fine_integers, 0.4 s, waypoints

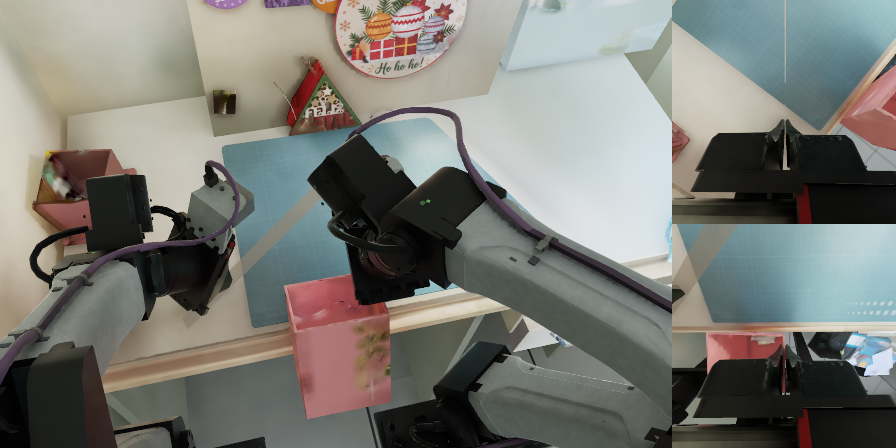R 161 -92 83, 40 1 -91, 0 -100 -1, 3. L 239 85 32, 41 -58 -70, -79 -61 4, 2. Camera -120 28 706, 52 -13 -85, -21 -98 2
16052,-9239,8274,-30666,99,-6482,285,23917,8495,3244,23416,-11209,9516,173

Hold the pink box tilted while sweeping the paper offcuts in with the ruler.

18726,-9783,14354,-30647,-74,-6944,0,25214,8442,2960,21907,-10609,12127,0
